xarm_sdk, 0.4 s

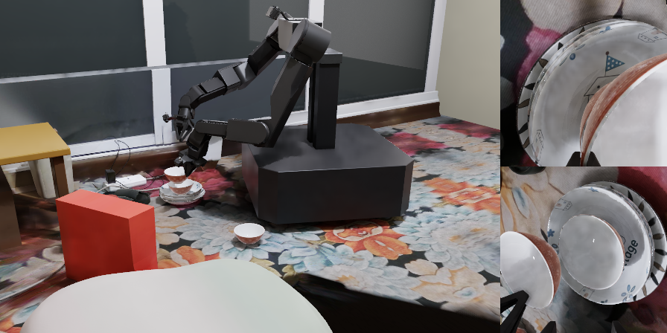R 582 -207 240, 26 53 -80, -34 -73 -59, 27. L 559 7 149, 29 -24 -92, 68 -62 38, 3. Base. Camera 581 1967 890, -13 -93 -34, -99 14 0
right.set_servo_cartesian([582.3, -206.9, 240.0, -143.5, -0.4, -25.4])
right.set_gripper_position(233)
left.set_servo_cartesian([558.7, 6.8, 148.9, 157.6, -1.0, 48.1])
left.set_gripper_position(25)
base.move(0.0, 0.0, 0.0)

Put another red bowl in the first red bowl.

right.set_gripper_position(242)
left.set_servo_cartesian([552.9, -43.9, 129.7, 156.8, -0.4, 43.2])
left.set_gripper_position(0)
base.move(0.0, 0.0, -0.1)
